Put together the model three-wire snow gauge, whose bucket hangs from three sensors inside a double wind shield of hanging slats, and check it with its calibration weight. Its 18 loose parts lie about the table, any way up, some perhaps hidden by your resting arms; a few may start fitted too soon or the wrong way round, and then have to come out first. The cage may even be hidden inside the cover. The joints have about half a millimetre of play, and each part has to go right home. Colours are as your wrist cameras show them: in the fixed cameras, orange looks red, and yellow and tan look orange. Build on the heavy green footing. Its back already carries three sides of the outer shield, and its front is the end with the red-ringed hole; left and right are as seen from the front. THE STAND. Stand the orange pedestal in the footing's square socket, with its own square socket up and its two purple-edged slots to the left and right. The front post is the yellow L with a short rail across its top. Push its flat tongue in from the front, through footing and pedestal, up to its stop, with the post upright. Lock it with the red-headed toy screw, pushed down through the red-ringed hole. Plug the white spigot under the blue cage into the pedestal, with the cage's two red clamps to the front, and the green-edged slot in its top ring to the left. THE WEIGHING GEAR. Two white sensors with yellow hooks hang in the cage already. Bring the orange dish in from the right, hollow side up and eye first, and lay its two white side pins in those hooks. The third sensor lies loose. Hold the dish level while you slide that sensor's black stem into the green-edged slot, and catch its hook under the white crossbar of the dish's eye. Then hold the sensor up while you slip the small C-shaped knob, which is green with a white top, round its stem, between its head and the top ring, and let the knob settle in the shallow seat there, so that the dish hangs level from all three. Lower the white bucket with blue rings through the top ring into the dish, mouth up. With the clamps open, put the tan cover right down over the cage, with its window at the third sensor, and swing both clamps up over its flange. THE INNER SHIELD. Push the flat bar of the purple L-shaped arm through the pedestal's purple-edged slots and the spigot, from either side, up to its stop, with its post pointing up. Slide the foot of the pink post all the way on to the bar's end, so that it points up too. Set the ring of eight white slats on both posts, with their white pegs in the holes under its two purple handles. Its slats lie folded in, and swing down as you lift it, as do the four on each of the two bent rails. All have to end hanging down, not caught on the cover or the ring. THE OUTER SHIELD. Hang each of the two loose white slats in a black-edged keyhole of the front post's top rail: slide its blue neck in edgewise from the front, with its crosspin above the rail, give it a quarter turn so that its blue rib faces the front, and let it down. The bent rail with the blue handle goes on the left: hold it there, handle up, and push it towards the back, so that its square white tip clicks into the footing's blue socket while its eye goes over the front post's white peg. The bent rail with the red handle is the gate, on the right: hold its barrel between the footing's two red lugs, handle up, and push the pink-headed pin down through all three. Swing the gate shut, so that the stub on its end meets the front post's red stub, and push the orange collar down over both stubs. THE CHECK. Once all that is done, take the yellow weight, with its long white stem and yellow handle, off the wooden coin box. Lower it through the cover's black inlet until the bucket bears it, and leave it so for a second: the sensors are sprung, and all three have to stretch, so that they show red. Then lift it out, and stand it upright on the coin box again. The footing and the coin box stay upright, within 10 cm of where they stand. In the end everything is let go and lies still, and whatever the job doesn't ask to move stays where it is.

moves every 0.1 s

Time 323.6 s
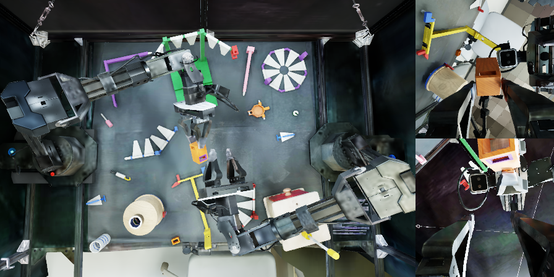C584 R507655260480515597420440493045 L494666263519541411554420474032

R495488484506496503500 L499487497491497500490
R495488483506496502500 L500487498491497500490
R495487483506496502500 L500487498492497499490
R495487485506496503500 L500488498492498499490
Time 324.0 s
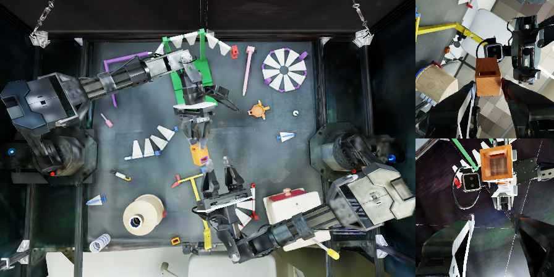C584 R505656254475508596420443484045 L495663262522534408555418483032

R496487485505497503500 L500488499492498499490
R497487486505497503500 L499488499492497500490
R498487486505497504500 L499490500492497500490
R498487487504497504500 L499490501493498499490
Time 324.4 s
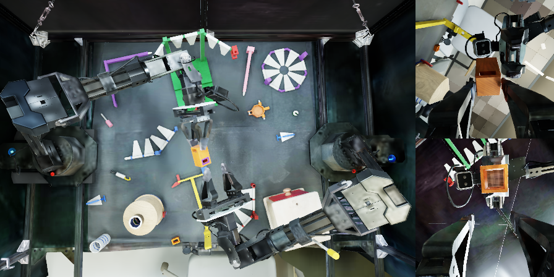C584 R504656249471502596420445477045 L495661261524527407555417490032

R498487488503498503500 L500490501494498499490
R499487489503498504500 L499491501494498499490
R499487490503498504500 L499493501495498500490
R499486491502498504500 L499493501495498500490
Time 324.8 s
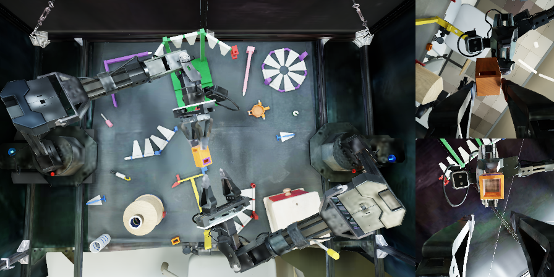C584 R503656246468498595420446472045 L496659261526522406555417495032

R500487492502498503500 L499493500495499499490
R500487492502498504500 L499493501495499499490
R500486493502499504500 L498494501496499500490
R501486496501500504500 L498493501495498500490
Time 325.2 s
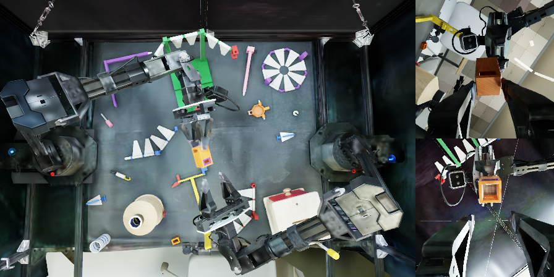C584 R502657244467495594421447469045 L496658260527519406555416499032

R501486498500500504500 L499493502495498499490
R502486499499500504500 L500492502495498499490
R502486499499500504500 L499491502495498499490
R502486499499500504500 L499492502494498499490
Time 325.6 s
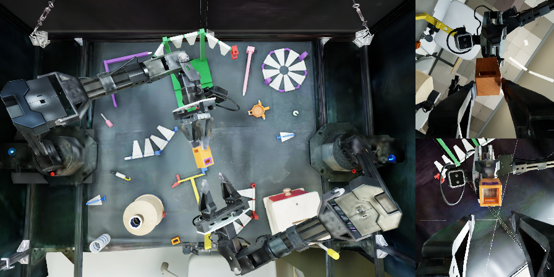C584 R502656243467495594421447469045 L496656260528515405555416503032

R502487499499500504500 L499491502494498499490
R501489500499500503500 L499491503494498499490
R501492501 L499492503494498500490
R501495501 L499492502495498500490
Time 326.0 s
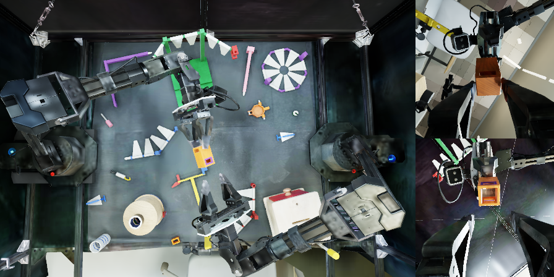C584 R502654243467494594422445469045 L497654260530510405554417508032

R500497501 L499492503495498499490
R500499500 L499492502495498499490
L499493502496499499490
L498495502497499499490
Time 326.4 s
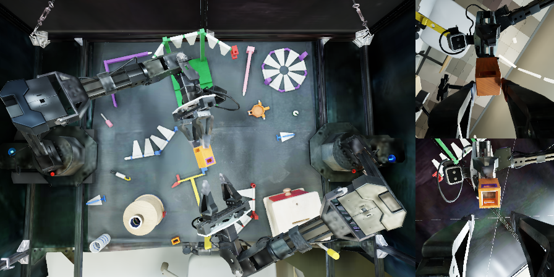C584 R502653243467494594423444469045 L497653260531507405554417511032

L498496502
L498496502
L498496503
L498497502
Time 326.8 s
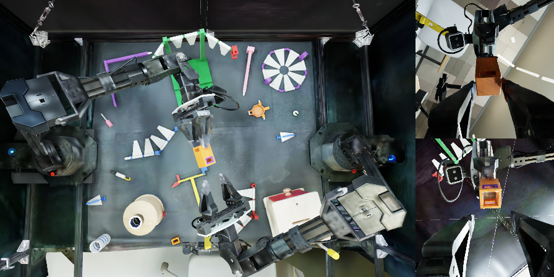C584 R502653243467494594423444470045 L497653261532506405554417513032

L499498502
L499498500
L499498499
L499498499
hold
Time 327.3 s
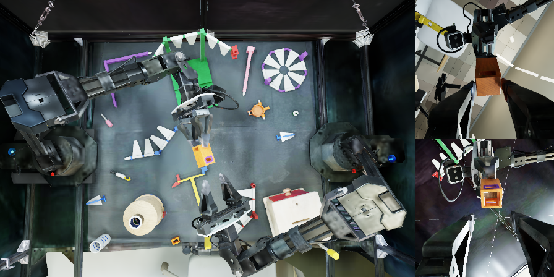C584 R502653243467494594423445469045 L497652261532505405554417514032

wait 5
R498501504
R496501508
R494501512
R494501514501500499500
R494501515
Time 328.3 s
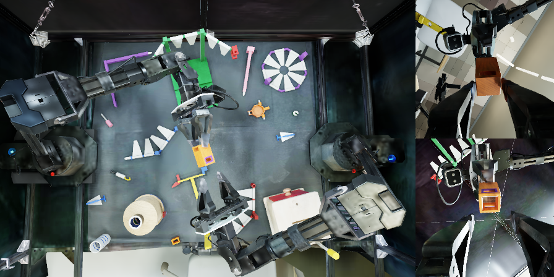C584 R501653245466495594423444469045 L497652261532505405553417513032

R495502515
R496502513
R498502511
R498502511
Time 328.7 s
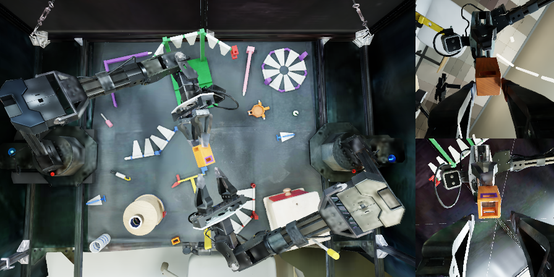C584 R499653247466495594423445469045 L497652261532505405553417513032

R499501511
R499502511
R498502511
R498502510
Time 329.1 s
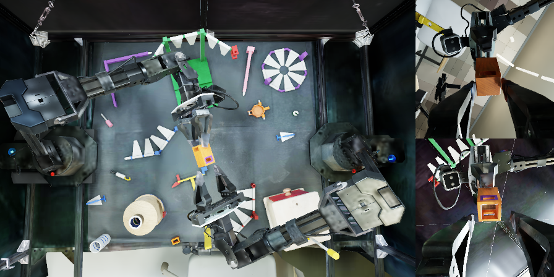C584 R499653248465495594423445469045 L497652261532505405553417513032

R498502511
R499502510
R500501509
R500501510
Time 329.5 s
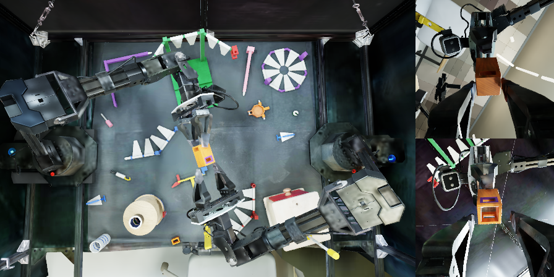C584 R498653250465495594423445469045 L497652261532505405553417513032

R499501510
R499502511
R499502511
R499502511
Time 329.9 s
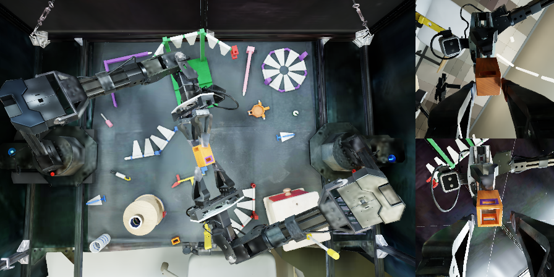C584 R498653251465495594423445469045 L497652261532505405553417513032

R499502510
R500502509
R500502507
R500502506
R500502506
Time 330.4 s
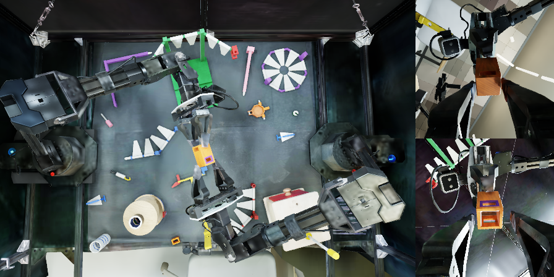C584 R497653252466495594423445468045 L497652261532505405553417513032

R500502506
R500502505
R501501503
hold
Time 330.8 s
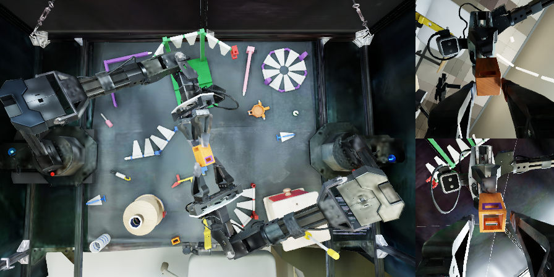C584 R497654254466494594422446469045 L497652261532505405553417513032

hold
hold
hold
R500500500500499500460
R500500500500499500460
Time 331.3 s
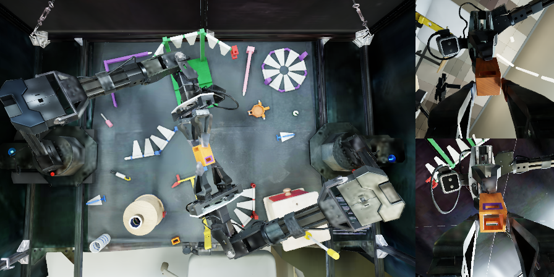C584 R498654254466494594422446468032 L497652261532505405553417514032

R500500499500500500469
R499499499500500500470
R500500499500500500470
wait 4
L500500500500500500515
L500500500500500501515
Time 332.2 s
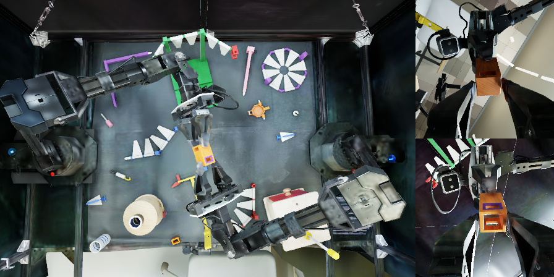C584 R498654254466494594422446468031 L497652261532505405553416514038

L500500500500500501512
hold
hold
hold
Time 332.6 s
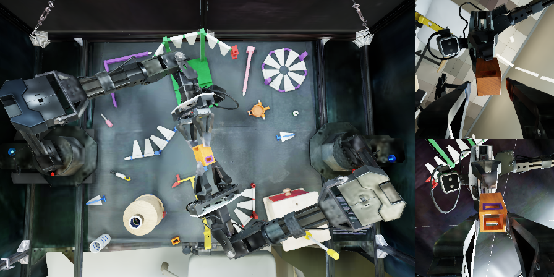C584 R498653254466494594422446468031 L497652261532505405554417514045

hold
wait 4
L499500505
L497499511
L495498517
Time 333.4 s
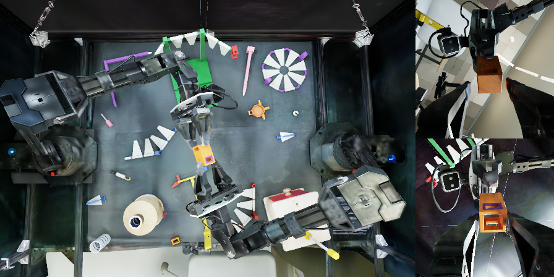C584 R498653254466494594422445468031 L496652262531505405554417513045

L496498520
L496499519
L494500516503500500500
L492501515505501500500
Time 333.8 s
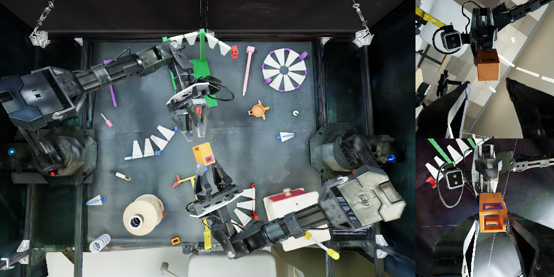C584 R498653254466494594422446469031 L494651267532506405554417513045

L490499515507501500500
L493497512505500499500
L492496505508500499500
L490497497511501499500
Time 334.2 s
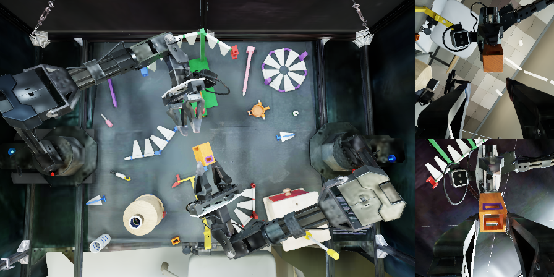C584 R498653254466494594422446469031 L490651270530515406555417504045

L488497492513501499500
L491500493510501500500
L490501493510501499500
L488502492512501499500
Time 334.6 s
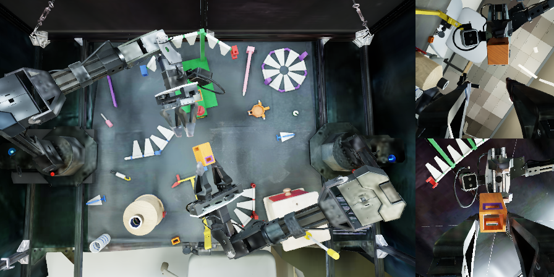C584 R498653254466494594422446469032 L486650268530528409555417493045

L485501492514502499500
L490502494509502499500
R500502506498502500490 L492503495507501499500
R500506511496505499490 L492505497508501500500
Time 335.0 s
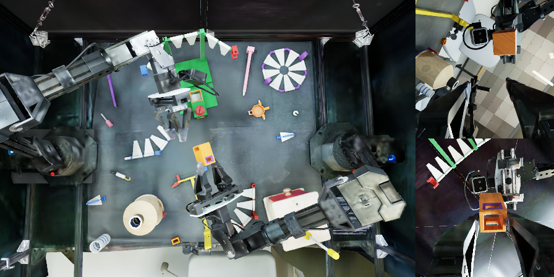C584 R498654254467496594422445470032 L482650266529539413555418482045

R501507516494506499490 L492504497509501499500
R500508519494507499490 L491503496509501499500
R500508519494507499490 L491504496508501499500
R501508518493507499490 L491504497508501499500
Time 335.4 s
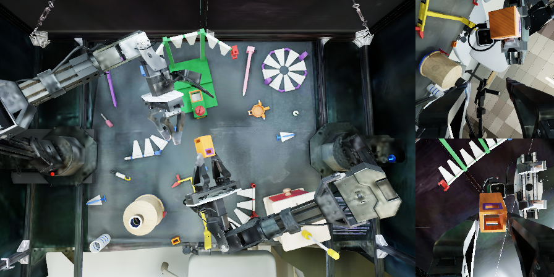C584 R498656259474503597419444480032 L479649265529548417554420473045

R501509519493507499490 L491505498509502499500
R501509518493507499490 L490505499510502499500
R501509519493508499490 L490505499510501499500
R501508516493507499490 L492505498508501500500
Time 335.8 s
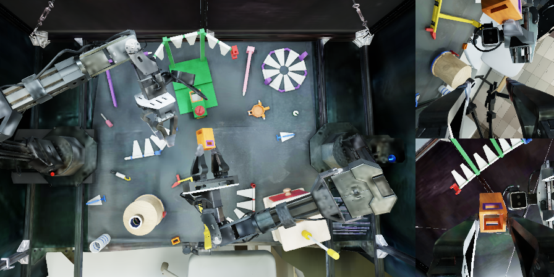C584 R499659264482511598417444491032 L475649265529557423553423463045

R502508516493507499490 L492506500508501500500
R502509516492507499490 L491506500508501499500
R501510517492507499490 L490505501509501499500
R502509518492507499490 L489506501510501499500
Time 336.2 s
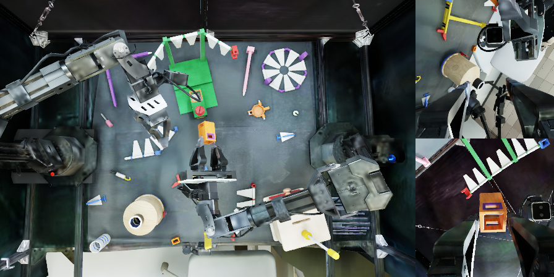C584 R499662268489519598417445502032 L472649265530563429552427456045

R501507514494505500490 L493506501508501500500
R501508514493506500490 L493506502508501499500
R502509515492507500490 L491507503509501499500
R502510516491507500490 L489506503510501499500
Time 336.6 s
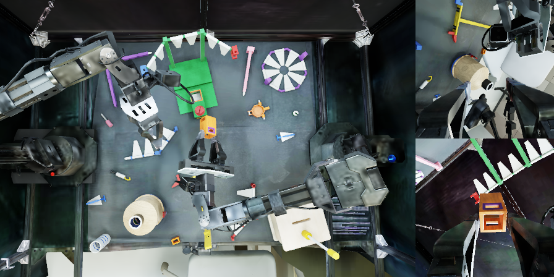C584 R500665273498528596417446514032 L468649265531571437551432447045

R502510517491507500490 L489506504510501499500
R502510516490508501490 L489507504511501499500
R502511516490508501490 L489507506512501499500
R502511516489508501490 L489507507512501499500
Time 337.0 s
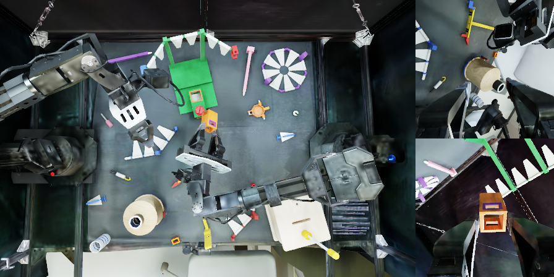C584 R501668277505538592419448526032 L464649266532578446549438439045

R501509514491507501490 L491507506510501499500
R502509515490507501490 L491506507510501499500
R502510515489508501490 L489507509512501499500
R502510516488508502490 L488506510513501499500
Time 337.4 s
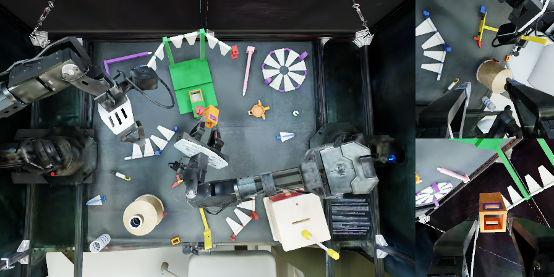C584 R501671282514550586422452540032 L458649268535584459547447430045

R501508512491506502490 L492507508509501500500
R500508511491506502490 L493506508509501500500
R499507511490506503490 L491507510510501499500
R500508513489507503490 L489505511512501498500
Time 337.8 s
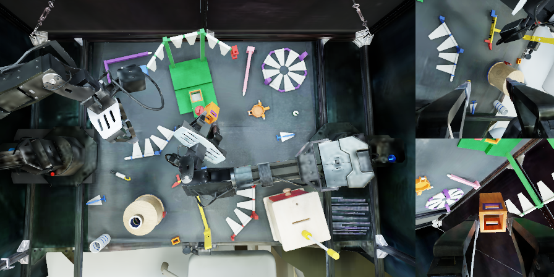C584 R501674285519560578427456551032 L454648270537588470546454424045

R500507512491506503490 L492506510510501500500
R500507511491506503490 L493506510510501500500
R499507509490506503490 L492506511510501500500
R498507511489506504490 L491506513512501499500
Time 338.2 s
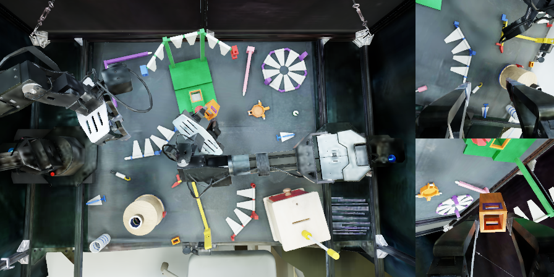C584 R501676288522568570432460561032 L450647273540590482544464418045

R499505510491505503490 L493506511510501500500
R498505510490505504490 L494505511510501500500
R497505509489506505490 L492505512510501500500
R497505511489506505490 L491504514511501499500
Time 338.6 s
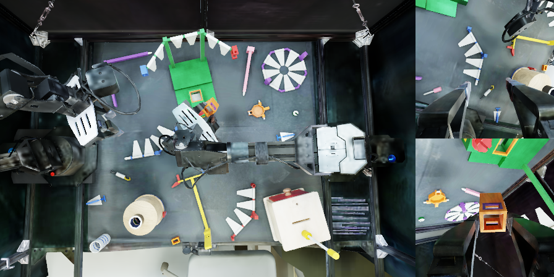C584 R501678291524577560438465570032 L445646276543590493543473414045

R497504511491506504490 L493505512510500500500
R497505510491505505490 L494504513510500500500
R496505509490505506490 L494504514510500500500
R495505510489505506490 L493504515511500500500
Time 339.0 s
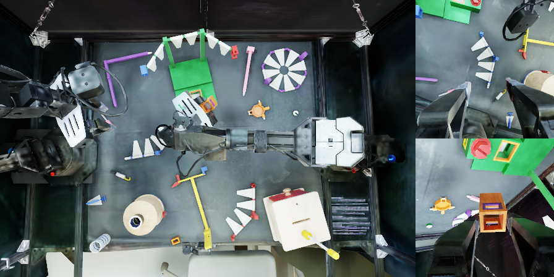C584 R500679293523584549444470577032 L441644279546589505543482411045

R495503510490505506490 L494504513510500500500
R495505510491505506490 L494503513510501500500
R494507509490505507490 L494502514511501500500
R493508510490505507490 L493502515511500500500
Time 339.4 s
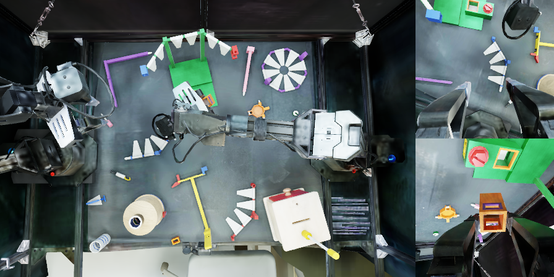C584 R498681296521589540450475583032 L438642282549586515542491410045

R494507510491505507490 L494503513510500500500
R493508510491505507490 L499505510506500502500
R492510510490505508490 L503507507503501503500
R492510511490506508490 L505509505501501504500
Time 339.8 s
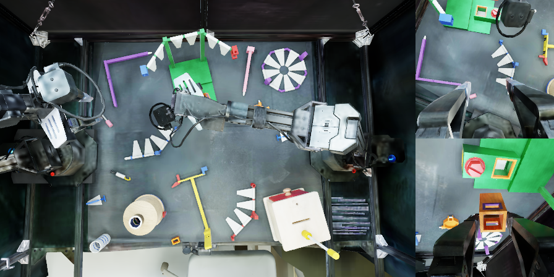C584 R496685299517595527457482588032 L435641283551583522543498410045

R493510510491505507490 L505508505500501503500
R493508509493505507490 L506508505500500503500
R493507508493505507490 L506508504500500504500
R493507507494504506490 L504507504500500503500
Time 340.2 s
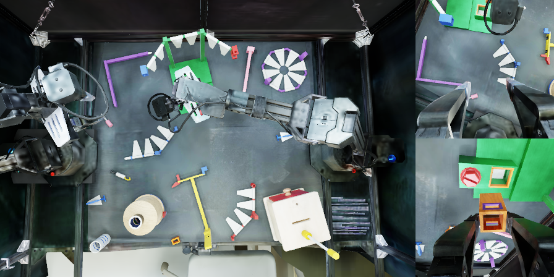C584 R494688302512597519463487592032 L435642284550584522542499409045

R494507507494504506490 L503504502
R494505506495504506490 L501502501
R494504505495504505490
R496504505496504505490
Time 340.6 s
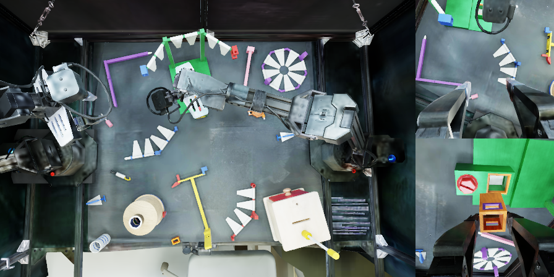C584 R492690303508599513466490594032 L436643284549584522542500409045

R495503505496504505490
R496503505496504504490
R497503505496504504490
R496502505497503504490
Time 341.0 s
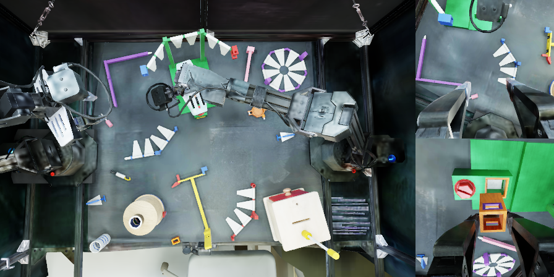C584 R492691305506599510470492595032 L436643284549584522542500409045

R496501505497503504490
R497501504497503504490
R496501504497503504490
R497502505497504504490
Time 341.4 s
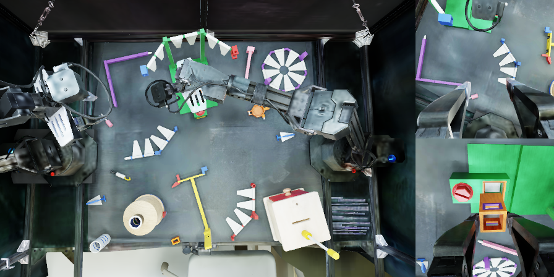C584 R491692306503600507472494596032 L436643284549584522542500409045

R497502505497504504490
R497502505497504504490
R497503504497503503490
R498503504496503503490
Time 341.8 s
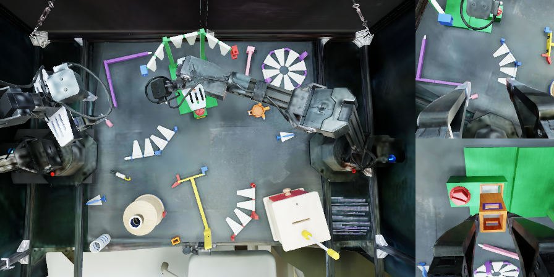C584 R490693307501600505474495596032 L436643284549584522542500409045

R497502503497503503490
R497499503498502503490
R497498502499502503490
R498498502499501503490
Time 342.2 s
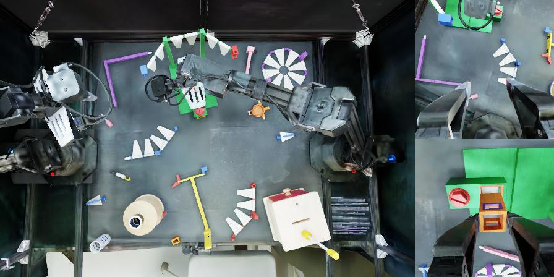C584 R489694307500600504476496597032 L436643284549584522542500409045

R498498502
R499498501
R501498501
R501498500
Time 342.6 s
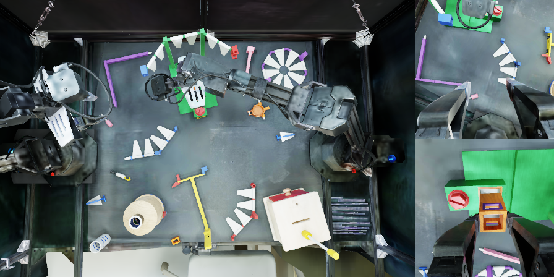C584 R489694308499600503476497597032 L436643284549584522542500409045

R500497500
R499496500
R499495500
R499495500
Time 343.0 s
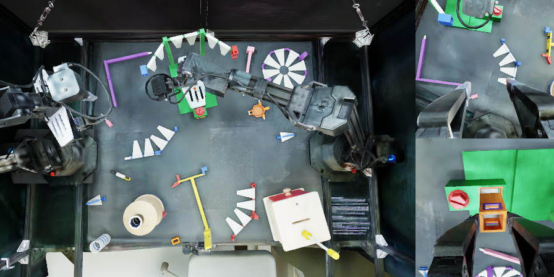C584 R489694308499600503477497597032 L436643284549584522542500409045

R500496500
R500498500
hold
hold
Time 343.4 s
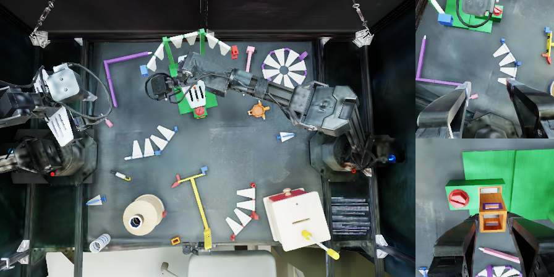C584 R489693308498600503477497597032 L436643284549584522542500409045

hold
R500503500
R500504500
R501506500499500499490
R501507500
R501506501
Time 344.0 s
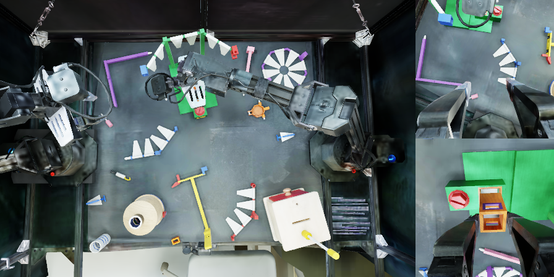C584 R489694308497600503477497597032 L436643284549584522542500409045

R501507501
R501509501
R501511500499500498490
R501511501
R501511500
R501511500
R501511500
R501511500
R501511500
